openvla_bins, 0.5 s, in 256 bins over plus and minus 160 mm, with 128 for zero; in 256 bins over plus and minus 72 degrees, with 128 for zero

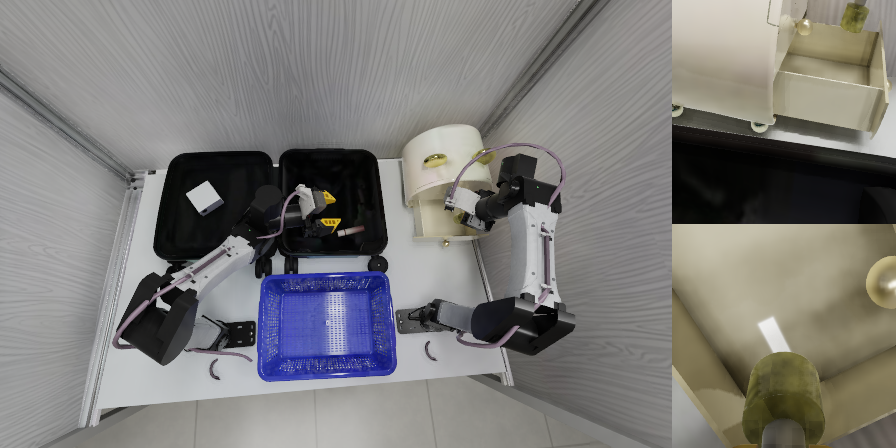R 361 -24 761, -6 12 99, 39 -91 14, 13. L -7 -35 731, 95 -14 29, 24 90 -36, 55. Camera 881, 4 -29 -96

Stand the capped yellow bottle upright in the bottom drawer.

128 128 129 128 128 128 19 128 128 128 128 128 128 152
